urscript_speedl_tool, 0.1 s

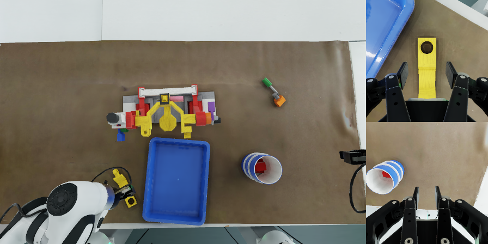R 456 551 -25, 0 100 1, 100 0 9, 31. L -232 794 -200, 12 96 -23, -88 0 -47, 62. Camera 858, 0 99 12, 100 0 0

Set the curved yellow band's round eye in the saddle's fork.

speedl(in_tool([0.000, 0.000, 0.000, 0.00, 0.00, 0.00]), a=5) # right
rq_move(164) # right
speedl(in_tool([-0.004, -0.001, 0.036, 0.00, 0.00, 0.00]), a=5) # left
rq_move(73) # left
